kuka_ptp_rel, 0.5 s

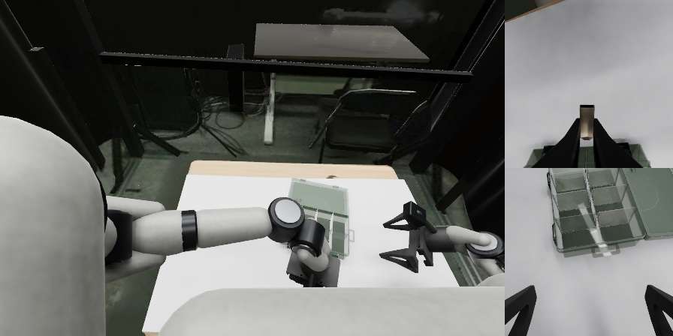R joints 44 59 34 -121 19 3 -65, 367 -290 103, 33 68 -66, 90 -43 0, 90. L joints -30 22 -78 -106 -67 -33 -79, 274 -76 82, 0 -1 -100, 36 93 -1, 11. Torso joints 616. Base. Camera 63 58 685, 69 -1 -72, -1 -100 1

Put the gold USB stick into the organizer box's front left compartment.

R: GRIP(89.4)
L: PTP_REL {A1 -3.00, A2 -0.80, A3 5.71, A4 7.86, A5 2.72, A6 -2.88, A7 3.40}
L: GRIP(6.2)
